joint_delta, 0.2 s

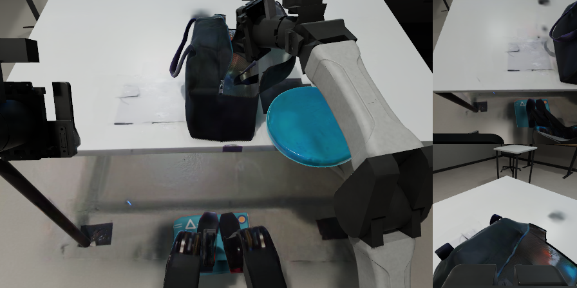R joints 10 135 140 -31 -32 -13, 606 -63 186, 66 65 -37, 70 -72 -2, 0. L joints -1 77 87 -52 0 0, 345 244 217, 74 -1 -67, -2 -100 -1, 74. Camera 47 5 611, 58 -4 -81, -5 -100 1

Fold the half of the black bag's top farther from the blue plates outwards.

R519494493588503548500
